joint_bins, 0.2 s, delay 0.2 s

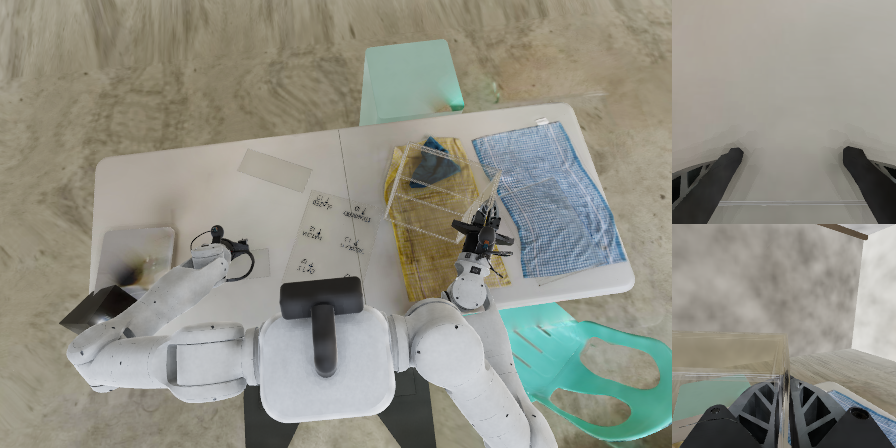R joints -148 -58 110 -130 32 -15 -33, 336 -437 307, 90 -43 4, -43 -90 2, 3. L joints 82 -26 -38 -105 -88 20 38, 368 292 11, 48 1 -88, 3 -100 0, 82. Camera -31 -19 1291, 32 -2 -95, -9 -100 -1

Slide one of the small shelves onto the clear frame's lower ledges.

128 128 128 128 128 128 128 0 132 131 128 124 127 124 129 255
